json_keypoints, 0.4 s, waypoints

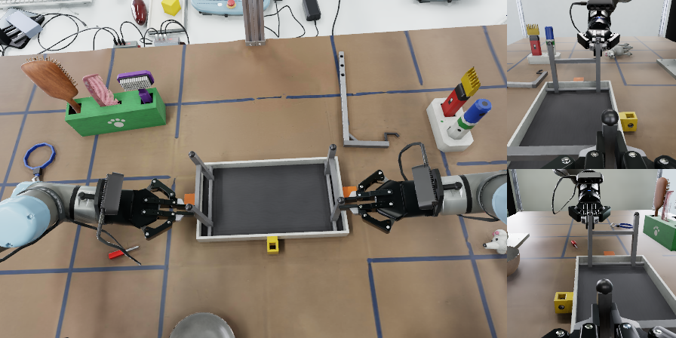R 413 -177 139, 4 96 -27, 100 -4 1, 13. L 411 157 141, -2 -96 -29, -100 2 0, 13. Camera 203 -18 813, 41 4 -91, -2 -100 -6
{"right": {"points": [407.9, -292.5, 171.9, 396.5, -176.5, 139.0, 429.4, -177.8, 139.4]}, "left": {"points": [412.7, 272.3, 175.5, 394.2, 157.6, 141.2, 427.0, 157.0, 141.1]}}

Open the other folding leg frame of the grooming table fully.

{"right": {"points": [408.1, -292.7, 172.1, 403.1, -176.9, 139.3, 423.2, -177.8, 139.6]}, "left": {"points": [414.8, 276.3, 172.4, 403.4, 160.7, 140.6, 423.5, 160.5, 140.6]}}
